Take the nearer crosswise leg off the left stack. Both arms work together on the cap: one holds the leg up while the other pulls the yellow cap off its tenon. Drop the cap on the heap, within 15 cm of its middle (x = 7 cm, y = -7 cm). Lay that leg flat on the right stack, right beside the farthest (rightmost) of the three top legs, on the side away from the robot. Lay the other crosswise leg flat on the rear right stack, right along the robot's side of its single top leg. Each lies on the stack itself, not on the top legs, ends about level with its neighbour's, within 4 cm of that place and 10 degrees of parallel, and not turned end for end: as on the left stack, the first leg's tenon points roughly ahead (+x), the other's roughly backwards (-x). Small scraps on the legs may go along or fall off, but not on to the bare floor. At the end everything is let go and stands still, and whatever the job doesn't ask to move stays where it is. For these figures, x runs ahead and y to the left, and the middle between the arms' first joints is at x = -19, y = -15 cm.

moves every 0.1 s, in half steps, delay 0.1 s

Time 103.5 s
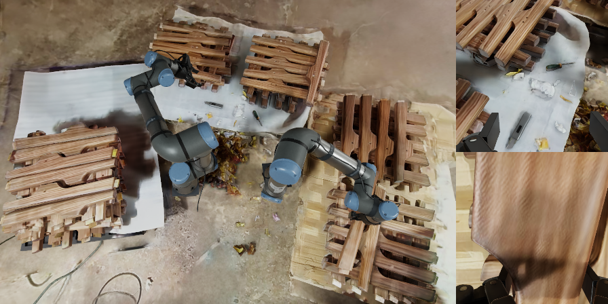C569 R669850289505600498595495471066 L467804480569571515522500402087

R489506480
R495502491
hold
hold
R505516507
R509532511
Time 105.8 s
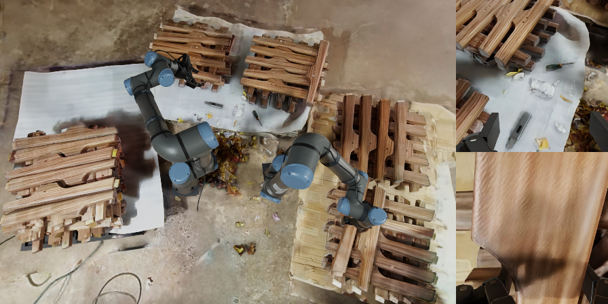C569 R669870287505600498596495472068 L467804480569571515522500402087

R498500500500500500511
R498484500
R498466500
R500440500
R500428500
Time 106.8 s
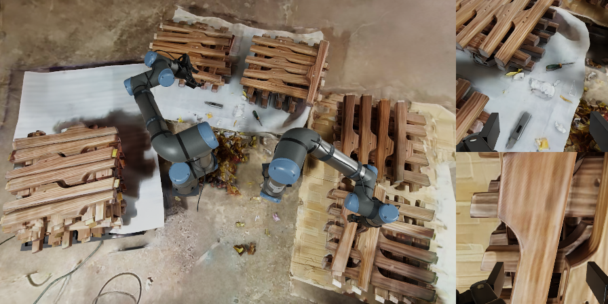C569 R669846287505600498596495472081 L467804480569571515522500402087

R498444500
R498470500
R498486500
hold
hold
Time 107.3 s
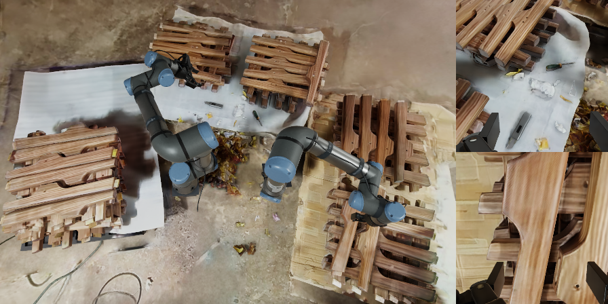C569 R669837287505600498596495472081 L467804480569571515522500402087

hold
hold
hold
hold
hold
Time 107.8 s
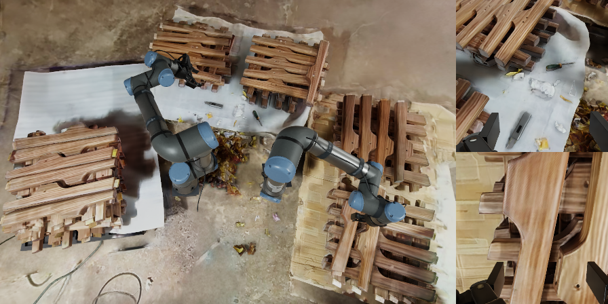C569 R669837287505600498596495472081 L467804480569571515522500402087

hold
hold
hold
hold
hold
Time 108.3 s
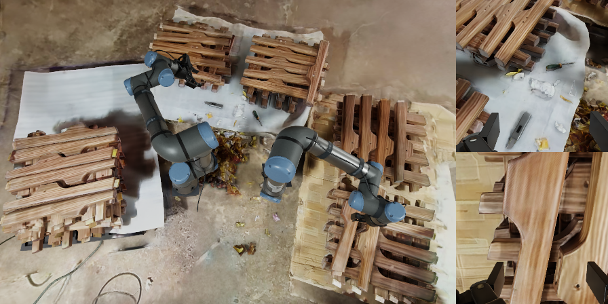C569 R669837287505600498596495472081 L467804480569571515522500402087

done
